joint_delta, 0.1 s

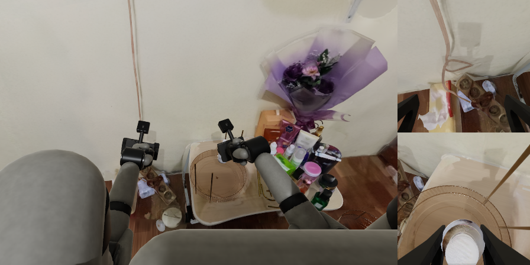R joints 3 8 -22 -103 0 54 -6, 560 -36 167, 60 28 -75, 43 -90 0, 36. L joints 6 15 1 -96 -1 38 0, 588 297 150, 74 16 -66, -1 -97 -25, 89. Torso joints 324. Base. Camera 64 59 777, 70 1 -72, 0 -100 0

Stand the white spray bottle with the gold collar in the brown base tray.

R469430496639466423504488 B500500500
